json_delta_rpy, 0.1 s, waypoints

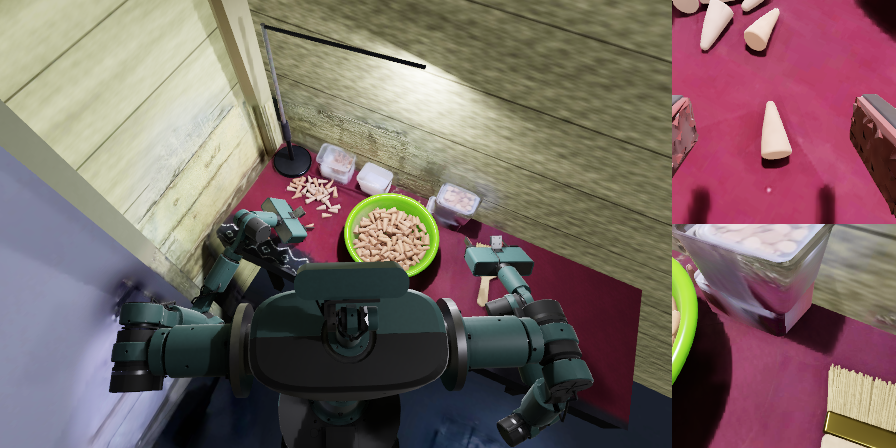R 332 -418 187, 82 1 -58, -1 -100 -2, 86. L 475 104 62, 34 -57 -75, -86 -51 -1, 54. Camera -137 31 1237, 45 -2 -89, -3 -100 1

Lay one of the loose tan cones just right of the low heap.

{"left": {"position": {"x": 1.1, "y": 0.7, "z": -34.1}, "rotation": {"roll": 0.1, "pitch": 0.3, "yaw": 7.7}, "grip": 0.49}}
